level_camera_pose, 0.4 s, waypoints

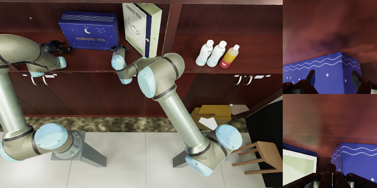R -150 883 879, -8 44 89, -100 0 -9, 0. L -528 890 886, 59 45 67, -75 0 66, 72. Camera 947, 1 88 48, 100 -1 0
R463721470492544589400500491000 L368722471559545567425500566072

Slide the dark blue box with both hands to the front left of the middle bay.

R462721473492544589400500491000 L368723477559546567425499566073
